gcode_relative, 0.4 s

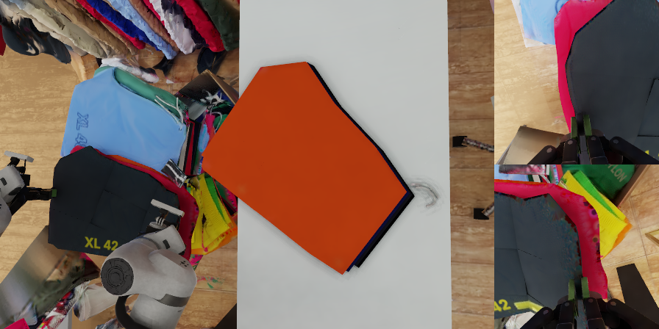R 386 377 123, 5 19 -98, -26 -95 -20, 9. L 503 779 126, 0 0 -100, -10 -100 0, 9. Camera 549 -97 1055, 4 26 -96, 1 -97 -26

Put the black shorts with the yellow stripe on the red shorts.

T1 G91 G1 X-4.7 Y-16.9 Z-44.5 A0.0 B0.0 C0.0 S0.2
T2 G91 G1 X5.1 Y16.2 Z-44.0 A0.0 B0.0 C0.0 S0.3
